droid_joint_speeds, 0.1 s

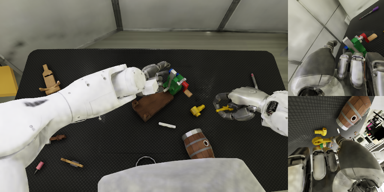R joints 72 -71 2 97 -90 11 10, 437 -212 113, -11 49 -87, -98 -19 1, 7, tips -35 -89 193, -33 -100 193, -18 -77 99, 1 -78 93, 19 -85 82. L joints 89 -24 -19 72 50 -21 -16, 585 -31 150, 43 -90 -5, -3 5 -100, 36, tips -49 76 197, -47 120 198, -21 74 101, -1 77 95, 18 83 84. Camera 176 52 786, 42 0 -91, 1 -100 0

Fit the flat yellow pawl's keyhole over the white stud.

[0.00, 0.00, 0.00, 0.00, 0.00, 0.00, 0.00, 1.00, 0.000, 0.000, 0.000, 0.000, 0.000, 0.000, 0.000, 0.000, 0.000, 0.000, 0.000, 0.000, 0.000, 0.000, 0.000, 0.50, -0.71, -0.07, 0.87, 0.09, -0.19, -0.10, 0.60, 0.000, 0.000, 0.000, 0.000, 0.000, 0.000, 0.000, 0.000, 0.000, 0.000, 0.000, 0.000, 0.000, 0.000, 0.000]
